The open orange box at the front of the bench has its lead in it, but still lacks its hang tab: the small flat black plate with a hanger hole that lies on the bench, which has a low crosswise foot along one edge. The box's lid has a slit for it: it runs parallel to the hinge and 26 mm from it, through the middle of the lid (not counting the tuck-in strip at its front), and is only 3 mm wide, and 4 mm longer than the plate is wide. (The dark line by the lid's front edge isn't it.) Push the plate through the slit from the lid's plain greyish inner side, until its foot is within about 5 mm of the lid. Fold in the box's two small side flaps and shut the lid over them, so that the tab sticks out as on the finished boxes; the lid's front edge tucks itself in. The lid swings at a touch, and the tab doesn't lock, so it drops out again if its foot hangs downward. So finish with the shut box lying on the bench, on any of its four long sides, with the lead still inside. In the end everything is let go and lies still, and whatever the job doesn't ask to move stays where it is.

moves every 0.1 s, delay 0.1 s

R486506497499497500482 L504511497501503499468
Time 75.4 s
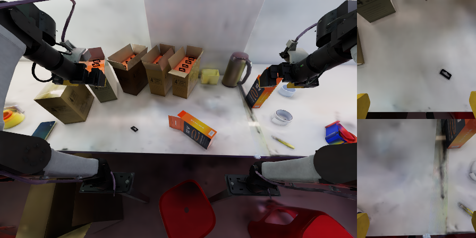C551 R591571346501586550600501497095 L413572349499587549600503496094

R473512495498494499482 L507523495503506499468
R462516492498491499490 L511531492504508498483
R461514490499492499500 L513528493507510498500
R463513491500493499500 L513524498509510498500
R465513492500494499500 L513524500510511498500
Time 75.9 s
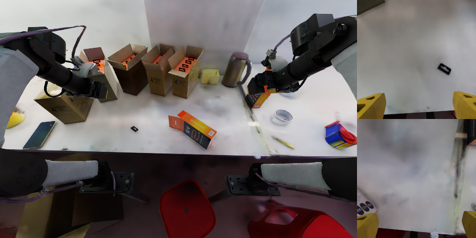C551 R576578343495589546599500512077 L416586344504587549599501489063

R465514493500494499500 L513526501509511497500
R465515494500494499500 L513526501509512497500
R465515494500494499500 L513525501510511497500
R466515494499494499500 L513526501510511497500
R466515494499493499500 L514526501510512497500
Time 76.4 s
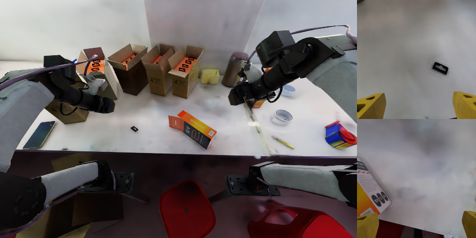C551 R560586340490590542596499526077 L420600342513584553597499478063

R466516495499493499500 L513525502510512497500
R465520495499491499500 L513525503510512497500
R465522496498491498500 L514525503510512497500
R465522496498490498500 L514525503510512497500
R465522497498489498500 L515526503510513497500
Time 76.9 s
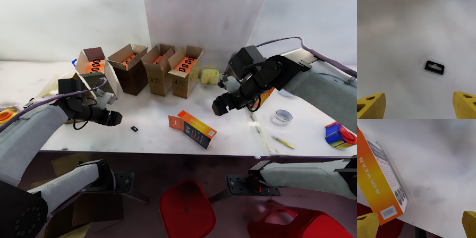C551 R544594336485592536591498542077 L424614340522580556594498466063

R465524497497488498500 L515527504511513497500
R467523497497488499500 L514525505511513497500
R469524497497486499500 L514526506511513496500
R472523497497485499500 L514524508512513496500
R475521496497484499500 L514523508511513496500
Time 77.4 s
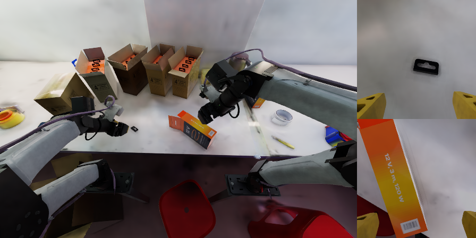C551 R532604335483594530583497556077 L429629338532576557588497453063

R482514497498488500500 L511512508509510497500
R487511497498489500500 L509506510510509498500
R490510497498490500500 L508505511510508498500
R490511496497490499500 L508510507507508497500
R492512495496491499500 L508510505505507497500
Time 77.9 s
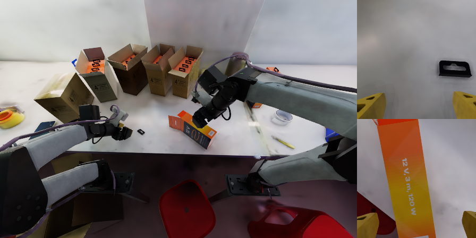C551 R527609335480594526575498566077 L431637340539572558584499445063

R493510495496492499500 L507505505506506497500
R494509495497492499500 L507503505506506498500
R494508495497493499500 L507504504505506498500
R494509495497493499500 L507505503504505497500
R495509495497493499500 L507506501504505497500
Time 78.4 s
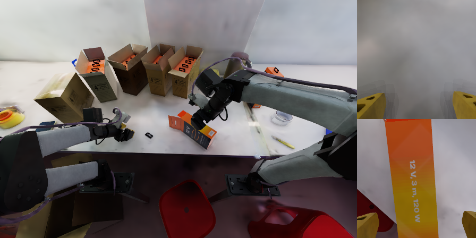C551 R525611335479595523571498571077 L432640342542569559581500442063

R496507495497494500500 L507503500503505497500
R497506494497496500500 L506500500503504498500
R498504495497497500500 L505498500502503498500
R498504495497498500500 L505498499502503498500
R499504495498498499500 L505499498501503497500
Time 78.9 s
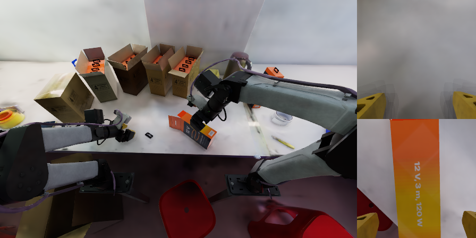C551 R524612335478595522569499573077 L432641342543568559580502440063

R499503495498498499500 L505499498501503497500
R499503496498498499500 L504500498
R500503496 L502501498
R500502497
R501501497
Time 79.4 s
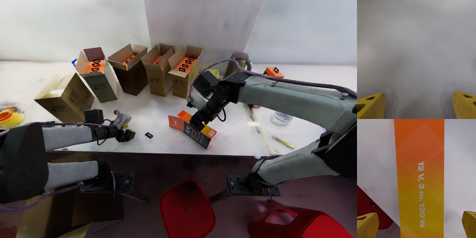C551 R524613335478595521567499574077 L434641342546566559578500438063

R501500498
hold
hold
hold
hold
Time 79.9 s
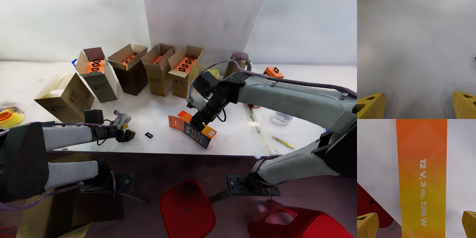C551 R524613334479596520567500574077 L434641342547566559578500438063

hold
L513497494500499501500
L526494487500498501500
L526493487
L524495489499494500500
L519501490496490500500
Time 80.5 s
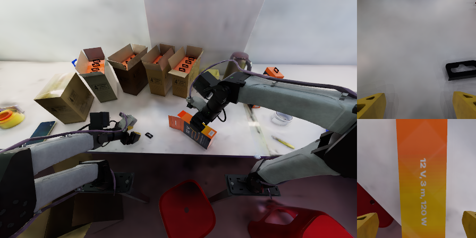C551 R524613334479596520567500574077 L443638338549564559576503435063

L520504488496491500500
L509501495497490501500
L504501499498489501500
L503502500499490501500
L507502498500492501500
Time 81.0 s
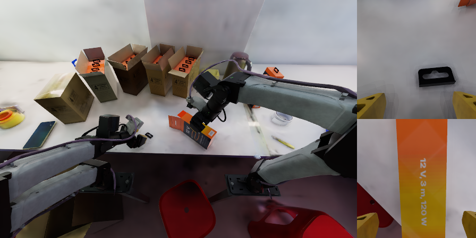C551 R524613334479596520567500574077 L451639333548566557577500436063

L505500500501492501500
L503497503502492501500
L502496504502492500500
L503496504502493500500
L503497503502494500500
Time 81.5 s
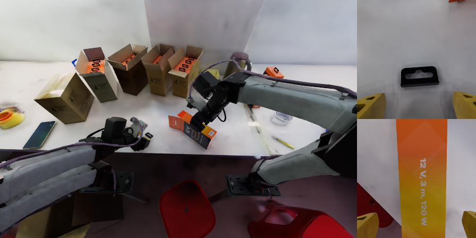C551 R524613334479596520567500574077 L455641331546568557578500438063

L503497503503494500500
L500497504503494500500
L498497505503495500500
L497495507503495500500
L498495507503496500500
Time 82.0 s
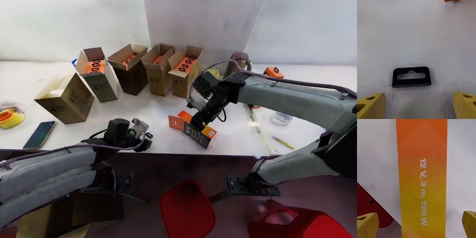C551 R524613334479596520567500574077 L456641330545568558579500439063

L498495506503496500500
L498495506503496500500
L499496505502497500500
L499496503
L500497502
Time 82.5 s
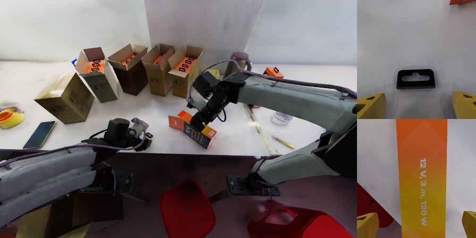C551 R524613334479596520567500574077 L456641331543568560581501441063

L501497501
hold
hold
hold
hold
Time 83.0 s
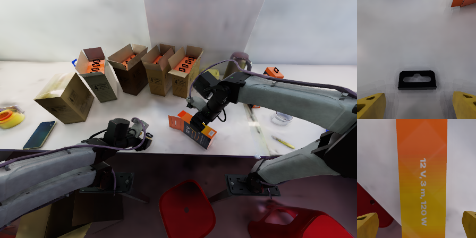C551 R524613334479596520567500574077 L456640331543567561581501442063

R501512502 L503503505
R501522503 L504507509
R502528502 L505508511
R501530501 L504507509
R499526503 L504501508504500498500
R498522505 L504499507505500498500
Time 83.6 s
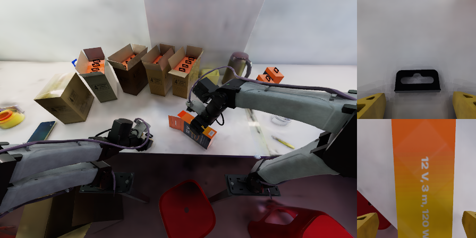C551 R524619334479596520567500574077 L457644332542570558581500442063

R498520504 L501503503503500499500
R499517503 L499506500
R500516502 L499506498
R501516501 L498506498
R502517500 L498506497
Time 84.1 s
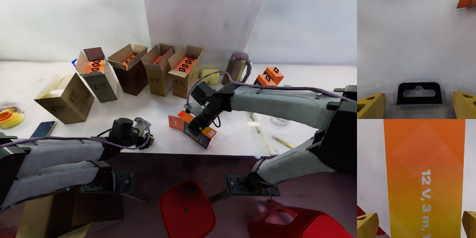C551 R522624336478595521567499574077 L458643335543566561581501442063

R502517500 L498506496
R502515499 L497507496
R503512499 L498506496
R503510498 L499503498
R504509497
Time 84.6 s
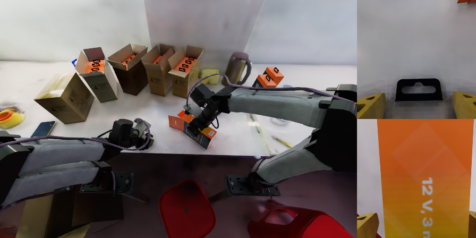C551 R522626336477595521567499574077 L457645334543567561581501442063

R504509497
R505509497
R504508497
R503505499
R501502500
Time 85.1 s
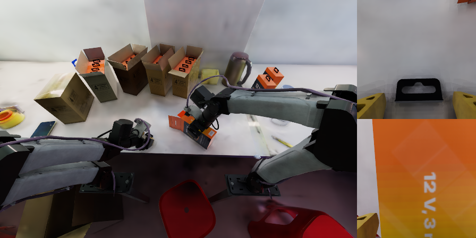C551 R523628336478596520567499575077 L457645334543567561581501442063

hold
hold
hold
hold
R500500500499500500460 L499501500500500500494
R500500500500500500460 L499500500500500500494
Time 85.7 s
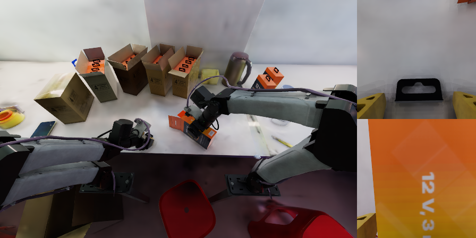C551 R523628336478596520567499574058 L457645334543567561581501442061

R500500499500500500460 L500500500500500500488
R500500499500500500460 L500501499500500500488
R500500499500500500460 L500501500500500500488
R500500499500500500460 L499501500500500500488
L500500500499500500488
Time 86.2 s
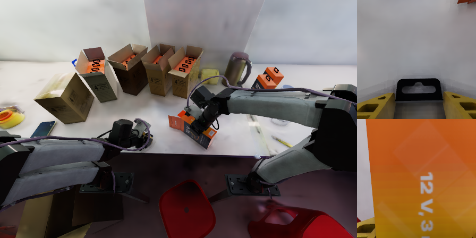C551 R523629336478596520567500574049 L457645334543566561581501442042

L500501499499500500488
L500501499499500500494
L500500500499500500494
L500500500500500500494
L500500500500500500504
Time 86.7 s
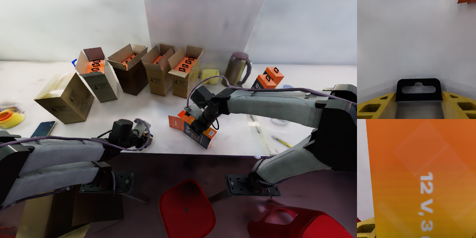C551 R523629336478596520567500574049 L457645334543566561581501442042

L498495500493496496500
L496489500487493492500
R496491499503497499490 L495483500482489488500
R492482498507493498490 L496481500479488486500
R489477500511490496490 L497483497477489486500
R487472502514488496490 L497486496475488486500
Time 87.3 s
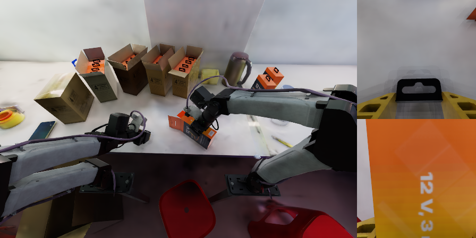C551 R521628334479596521563497577049 L454639336542571556588483455042

R486469508516488497490 L497486495475488486500
R485466513518489498490 L497486496475488486500
R482464516520489499490 L496486496475487486500
R479462517521488500490 L497486497475487487500
R478462519522488500490 L498486498476486487500
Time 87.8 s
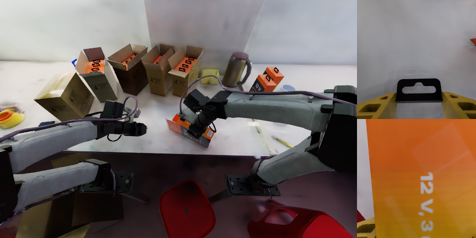C551 R518626332484595527549484586049 L451634337544579542590461479042

R477462521523489501490 L498486499476486488500
R475463523524489502490 L497486499476485489500
R474464523524489502490 L497486500476485490500
R474465523525490502490 L498487500476484490500
R474467522525490502490 L498488499475484491500
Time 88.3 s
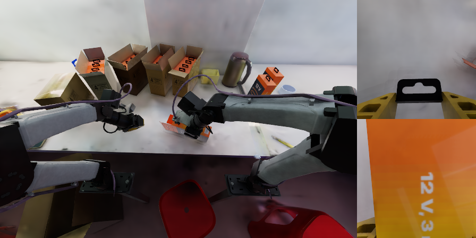C551 R514623334483591538535469589049 L449630340545584530587451506042

R474471522524490502490 L498489499475483492500
R476476521524491501490 L498488500475483492500
R478482519524492500490 L499489499475482493500
R478486518524492500490 L499490499475482494500
R477488517524492500490 L501491498475482495500
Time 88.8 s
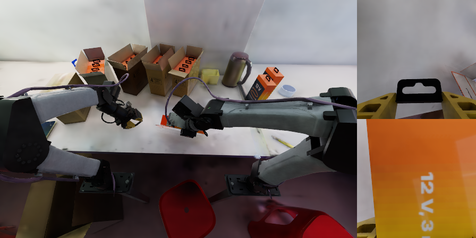C551 R507621335479582553518450585049 L447626343546587515578452540042

R476489518524493500490 L501492498474481496500
R476490517525493501490 L502492498474481497500
R475490517525493502490 L502493498474480497500
R476492515525494502490 L503494497474480498500
R475493515526495503490 L505495496473480499500
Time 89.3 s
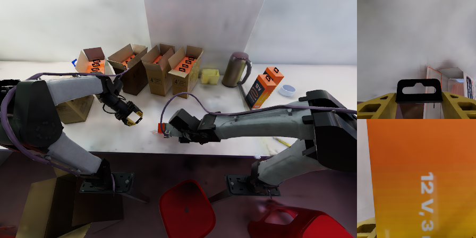C551 R502627335476573564503435576049 L447624346546589501566465567042

R477495512523496502490 L507496495473480500500
R481499510520497502490 L509496495473480501500
R486501508516498501490 L511497493473480502500
R490503506512499500490 L513497492473480503500
R492504505509499500490 L515498491472480504500
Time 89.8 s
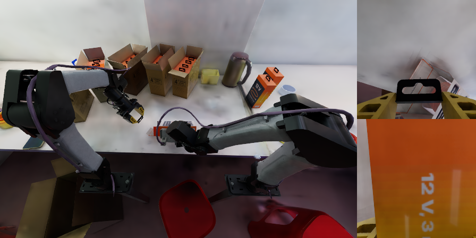C551 R497629336471559576500421561049 L449625348545589488549487586042

R494506503506499500490 L516499490472480505500
R496506502504500500490 L518500489472480506500
R497505502 L520501488472479507500
R497504502 L521501487472480507500
R498504501 L521501487474481507500
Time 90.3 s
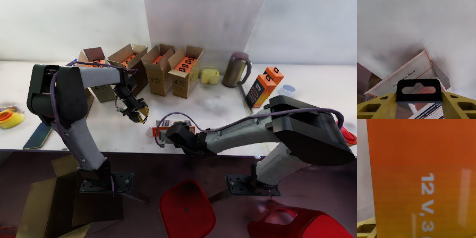C551 R495630337471554579500418557049 L456627348542587474529514595042

R498504501 L517500487477484506500
R498504501 L514499487480486505500
R498504501 L512498488483488505500
R499504500 L511498488484490504500
R499503499 L511498488485491504500
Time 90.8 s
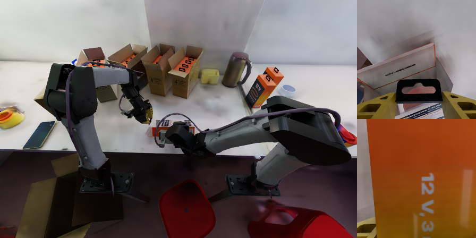C551 R495630337471553580500417555049 L462628347541585467515530594042

R499503499 L510499488485492504500
R499503499 L510499488485492504500
R499503499 L508498488487493503500
R499503499 L505497489489495502500
R499503499 L503495489490496501500
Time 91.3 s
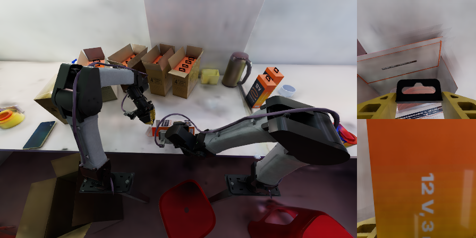C551 R495630337471553580500417555049 L465629347540584463508537593042

R499503498 L502495489491497501500
R499502498 L501496489491497501500
R499503499 L501496489491498501500
R500503499 L501497490492498500500
R499503499 L501497493495499500500
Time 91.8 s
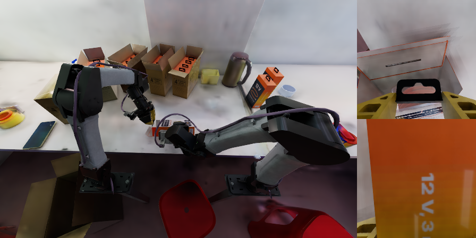C551 R495630337471553580500417555049 L465629345540582460506542591042

R499502498 L500498495497499500500
R499502498 L500499497
R499502499
R499502499
R499503499
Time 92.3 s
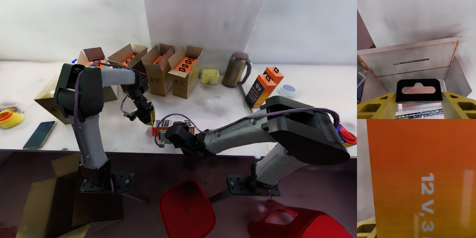C551 R495630337471553580500417555049 L465628344541581458505544589042

R499502498 L501504497501499498500
R499502498 L502507494501497497500
R499502499 L502508493502497496500
R499502499 L503505497504496496500
R499502499 L504501502507496495500
R499502499 L504499503507496495500
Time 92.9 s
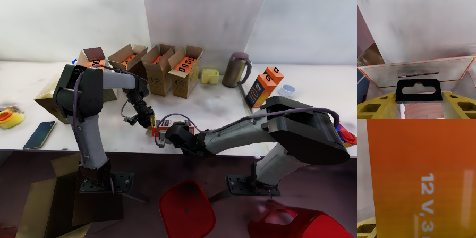C551 R495630337471553580500417555049 L466632340544578456503548588042

R499502498 L503500503507497496500
R499502499 L502501503506498497500
R499502498 L502502503506499498500
R499502499 L501503502505500498500
R499502499 L500503501504500499500
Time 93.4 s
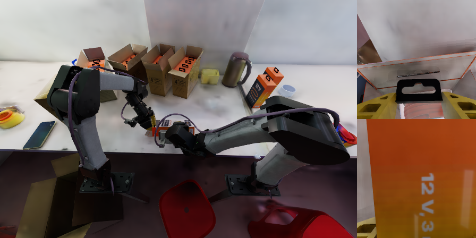C551 R495630337471553580500417555049 L467633339547578459502545589042

R499502499 L499503501504500499500
R499502499 L499503501503500500500
R499502499 L499503501503500500500
R499502498 L498503501
R499502498 L498503501
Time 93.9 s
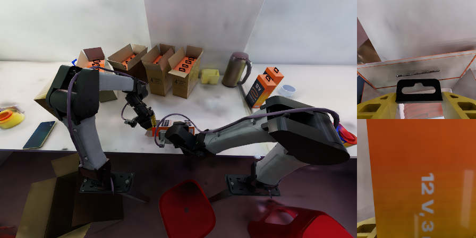C551 R495630337471553580500417555049 L467633339548578460502545590042

R499502499 L498502501
R500502499 L498500502
R499502499 L498498503
R499502498 L498498502
R499502498 L499498502
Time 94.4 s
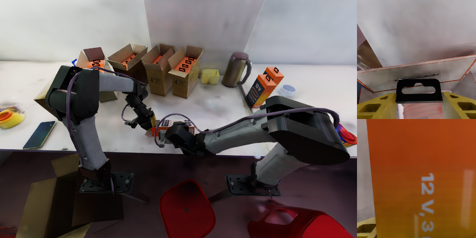C551 R495630337471553580500417555049 L467634339548578461502544590042

R499502498 L499499501
R500502499
R500502499
R499502498 L501498498
R499502498 L502497496
R500502498 L502497496
